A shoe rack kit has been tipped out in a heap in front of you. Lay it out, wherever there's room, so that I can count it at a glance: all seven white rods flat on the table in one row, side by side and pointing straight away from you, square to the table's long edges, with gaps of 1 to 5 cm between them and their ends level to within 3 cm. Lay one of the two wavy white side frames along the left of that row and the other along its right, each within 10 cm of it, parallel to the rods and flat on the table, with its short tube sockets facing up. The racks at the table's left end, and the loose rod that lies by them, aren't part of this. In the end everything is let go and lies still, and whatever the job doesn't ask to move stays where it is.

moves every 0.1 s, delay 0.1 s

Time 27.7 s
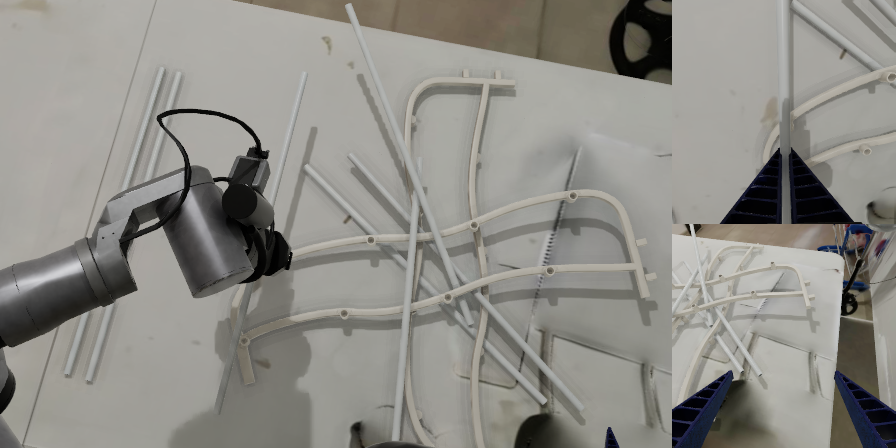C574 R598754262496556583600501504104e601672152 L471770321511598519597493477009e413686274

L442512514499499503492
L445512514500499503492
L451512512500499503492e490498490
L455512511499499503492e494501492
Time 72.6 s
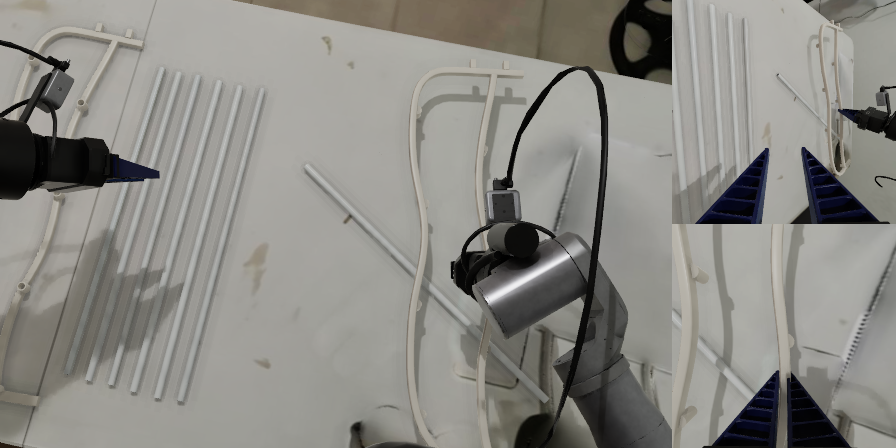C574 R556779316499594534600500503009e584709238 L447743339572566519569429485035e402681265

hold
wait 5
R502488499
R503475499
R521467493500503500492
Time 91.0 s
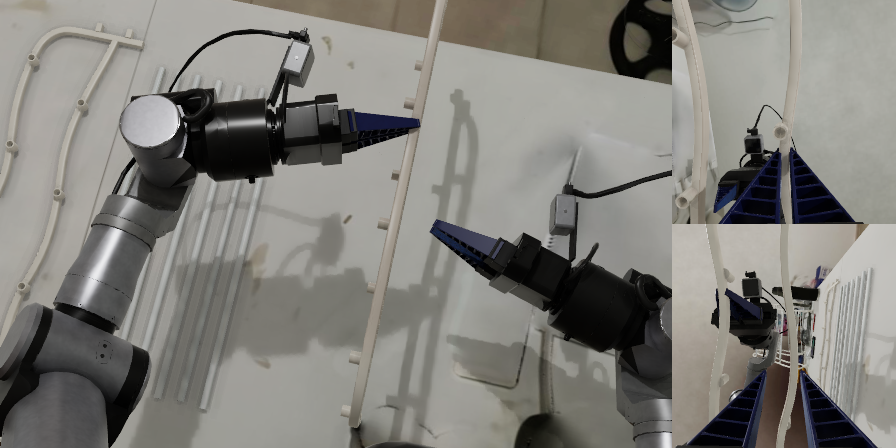C574 R537736318416500554504600506036e589713223 L528715343599500514502401490010e437702275

R564508483495501484500 L496532493505501520491
R564509485494501482500 L496537491506501524491
R565508486494501481500 L496538490506501526491
R565508487494501481500 L496537489506501526491
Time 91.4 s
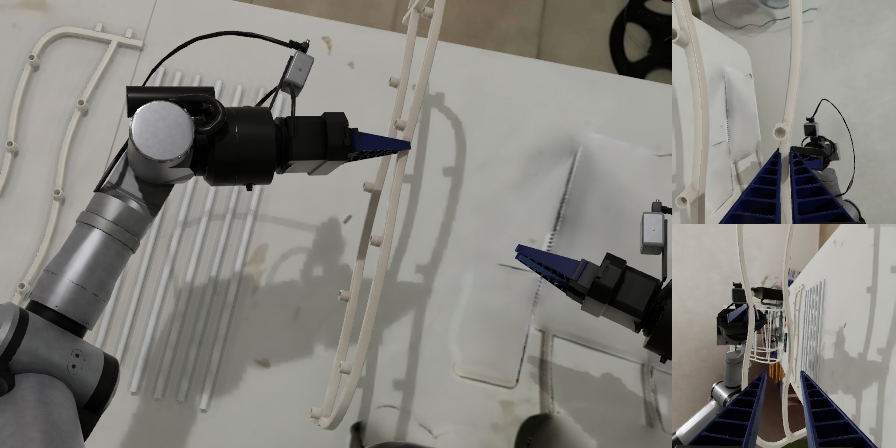C574 R563738311419524554528596499036e604706217 L525731341594532515534407484010e431699275

R565508487494501481500 L496536489506501526491
R565508487494501481500 L497535489506501525491
R565507488494501481500 L498535490506502525491
R565507488494501482500 L498535490506502526491
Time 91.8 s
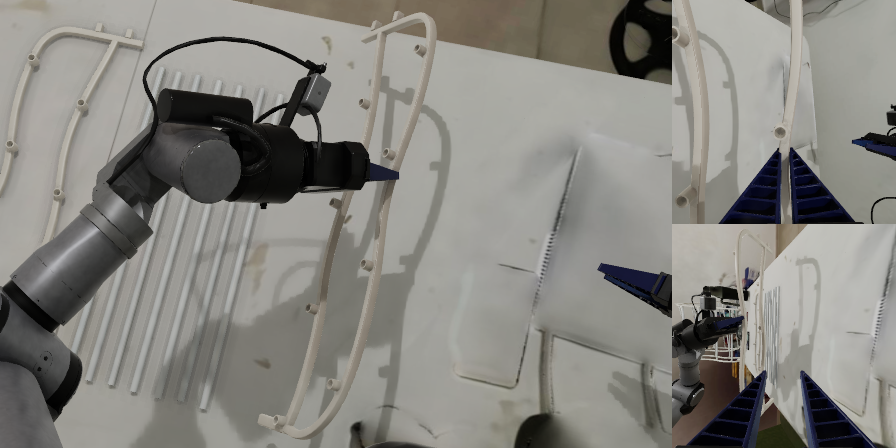C574 R589741306429549551552585491036e615695215 L522747338575563519566428477010e427694278

R557506489495501484500 L497534491506501526491
R549506490495501487500 L496535490506502526491e521500510
R535505492496501490500 L498536490506502525491e528505508
R527504495497501493500 L499536490505501525491
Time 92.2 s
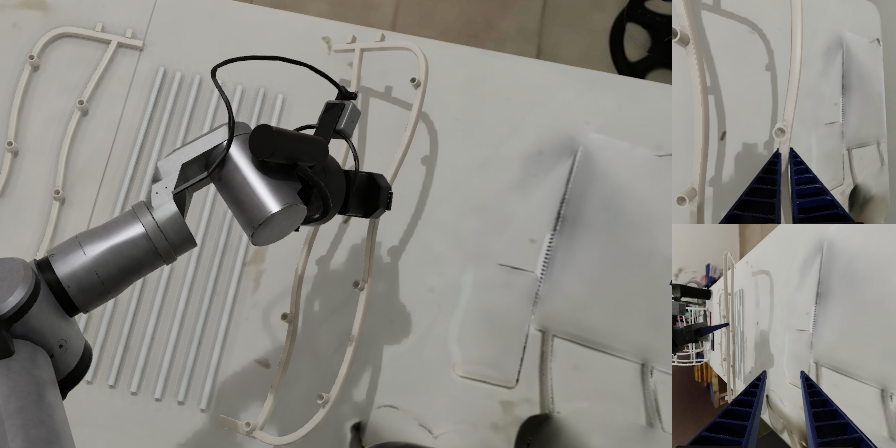C574 R608742302440564548567573486036e620687216 L520762335547585526587460472010e434691283

R514504496499501496500 L497535491505501525491
R506503498 L496535492505501524491
R503503498 L496528493504501518491
R503502498 L497522495503500514491
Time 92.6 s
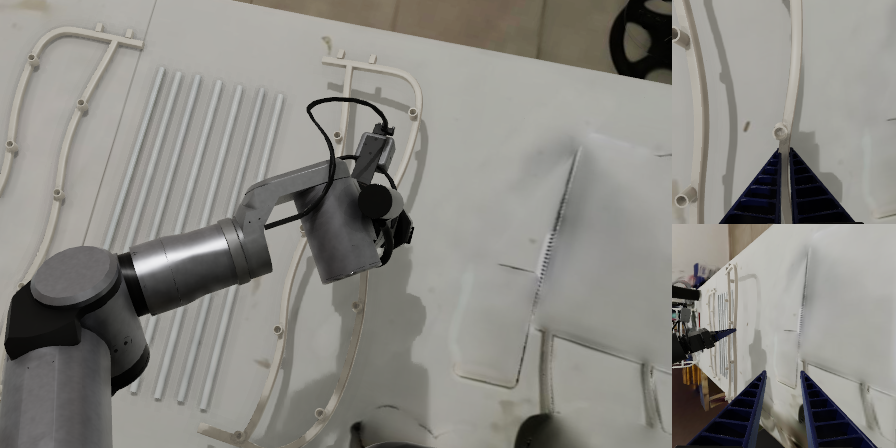C574 R611742302442566548569571485036e621685216 L518776331518593531595492469010e447693285

R503502498 L497511499502500508491
R503503498 L500503499
R504503499 L499499502
R504503498 L499499502
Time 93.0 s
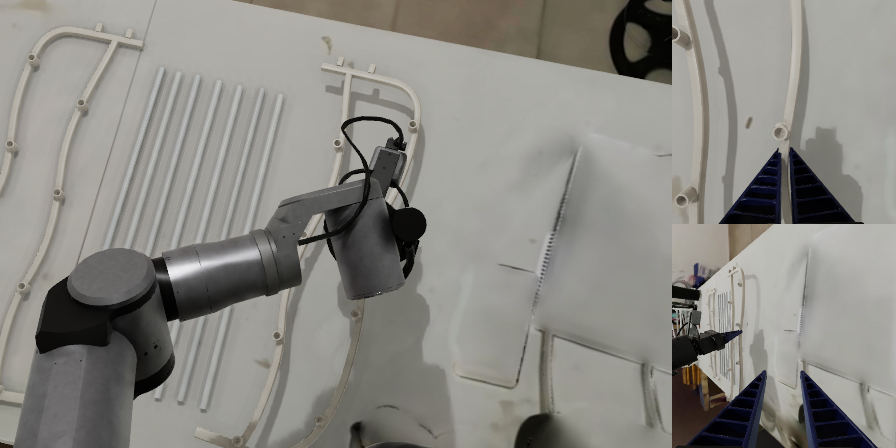C574 R611742302442566548569571485036e621685216 L518779330512594533595498469010e453694284

R503502499 L499499502
R502502499
R502502499
R502501499
R502501499
R502502499
R502502499
R501501499
R502502499
R502502499
R502502499
R502501499
R502501499
R501502499
R501502499
R502502499
R502502499
R502502499
R502502499
R502502499
R502502499
R501501499 L500506500501495501491
R501501499 L500513501501491503491
L502519497500494503491
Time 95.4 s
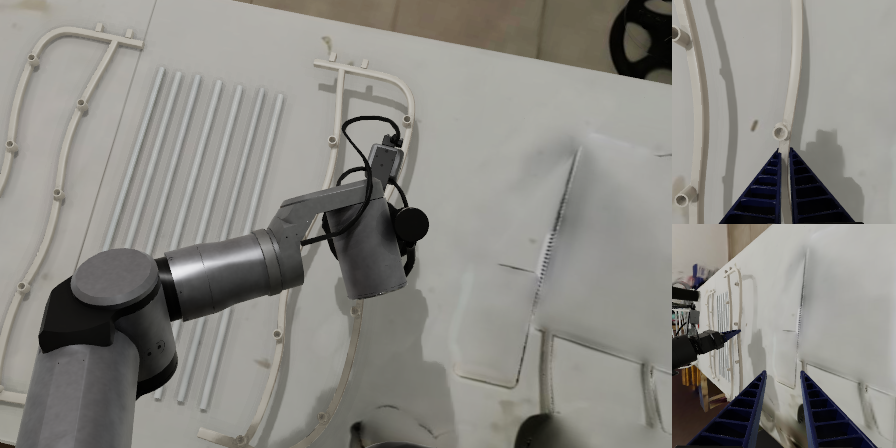C574 R611742302443566548569571485036e621685216 L517781332508593535597501475010e455695284

R502501499 L501520499500497501491
R502501499 L500518499
L500516497
L501511498
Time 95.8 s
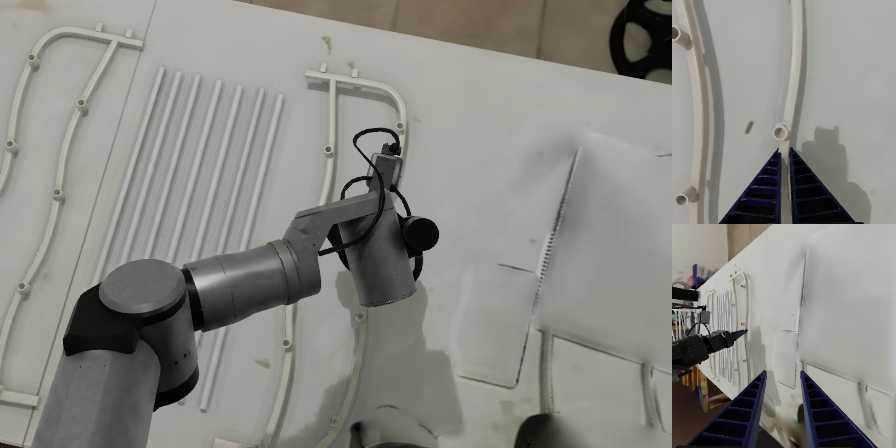C574 R611742302443566548569571485036e621685216 L517788332506593535598502478010e459697282

L502508498
L502505498500500500516
L502503497500500500516
L502501497499500500513
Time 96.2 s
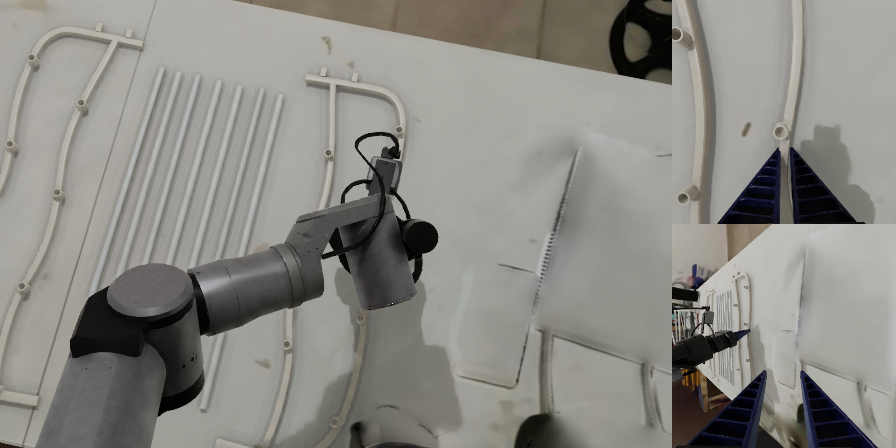C574 R612742302443566548569571485036e621685216 L517789332505593536598503478022e460698281

L502501497
L502501498
L502500499
L503500498
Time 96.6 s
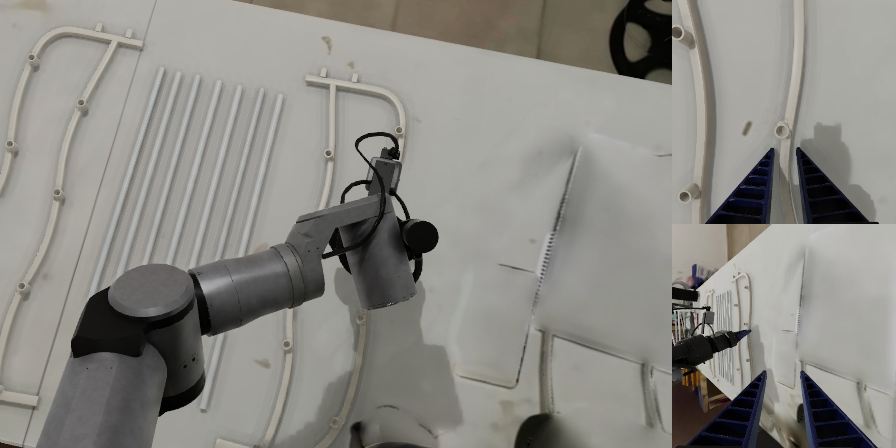C574 R612742302443566548569571485036e621685216 L517790331505594535597503478024e461698281

L503500498
L503500498
L503500498
L503500498
L502500499
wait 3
L501491499
L501481499
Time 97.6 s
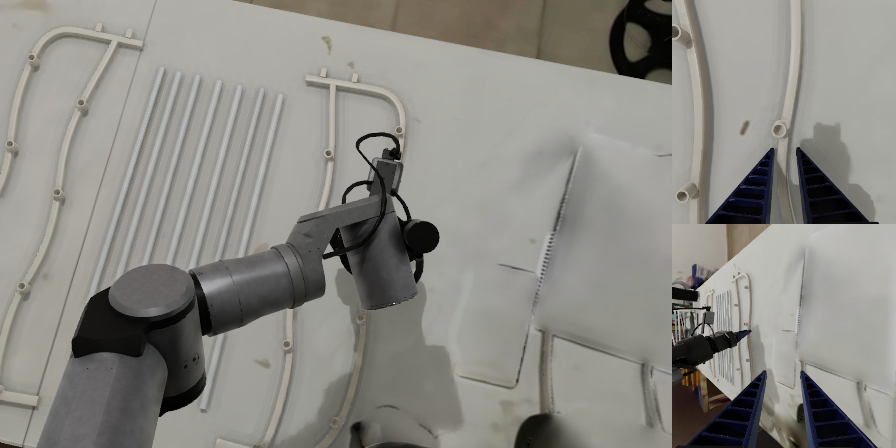C574 R612742302443566548569571485036e621685216 L517789331505594534597503478024e460697282

L500467501501500500506
L500458500501500500506
L501452495501501499532
L499451491501501499530
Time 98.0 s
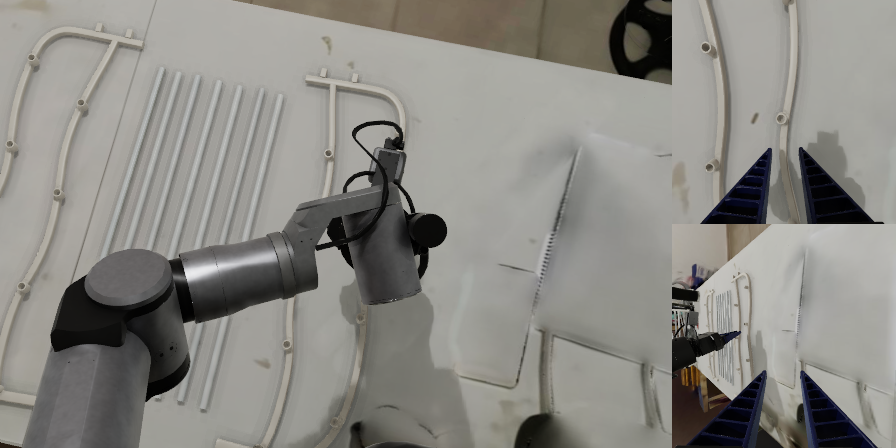C574 R612742302443566548569571485036e621685216 L517773330505594535598503478040e455693285

L497458488500501500540
L498465488500500500534
L498476491501500500536e493498501
L498483494501500499521e494499500
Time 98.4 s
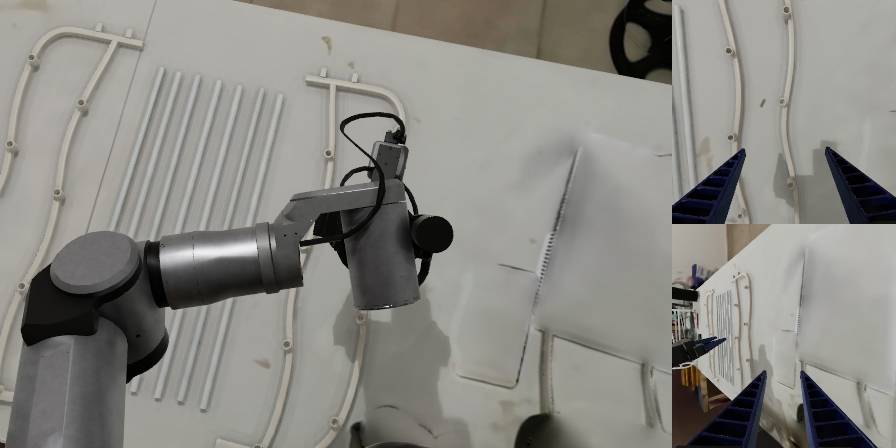C574 R612742302443566548569571485036e621685216 L516759325505593535597503478093e451689288

L498493496500500500510
L498498499
hold
hold
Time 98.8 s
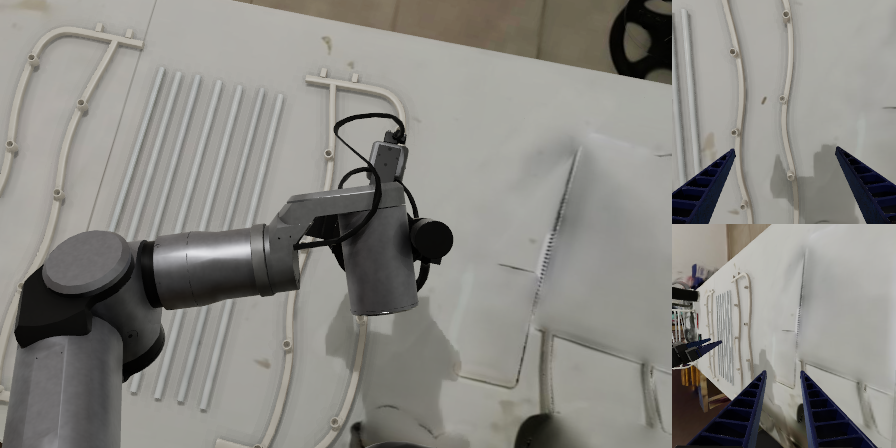C574 R612742302443566548569571485036e621685216 L516757324506593535598503478103e450689288

hold
hold
hold
hold
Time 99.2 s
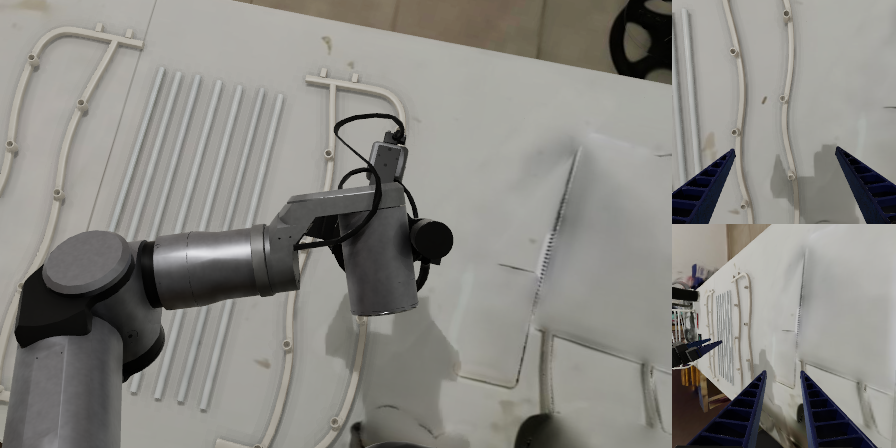C574 R612742302443566548569571485036e621685216 L516757324505593535597503478103e450689288

hold
hold
hold
hold
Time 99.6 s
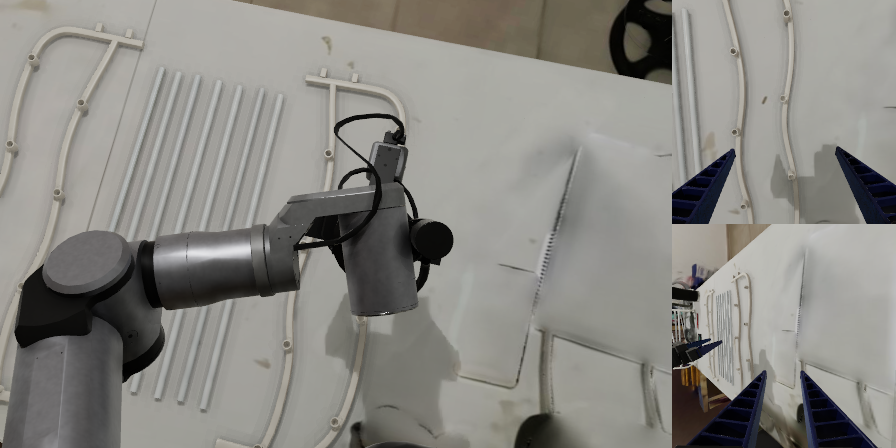C574 R612742302443566548569571485036e621685216 L516757324505593535597503478103e450689288

hold
hold
hold
hold
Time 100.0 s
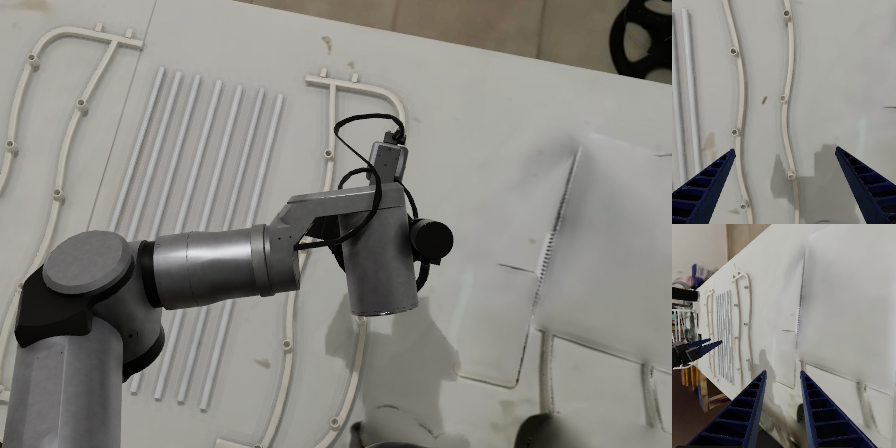C574 R612742302443566548569571485036e621685216 L516757324505593535597503478103e450689288

done
